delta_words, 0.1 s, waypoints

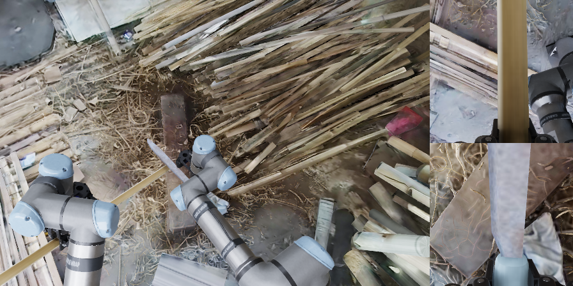R -74 1445 528, -13 98 -18, 65 22 73, 34. L -446 1097 242, -23 89 -39, 86 0 -52, 27. Camera 1591, 0 89 46, 100 0 0

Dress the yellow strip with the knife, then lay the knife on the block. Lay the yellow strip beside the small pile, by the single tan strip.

R left 30 down 5 away 9 tipaway 3 cw 17 tipright 4 close 34 L left 39 down 39 near 31 tipaway 3 ccw 1 tipright 1 close 27
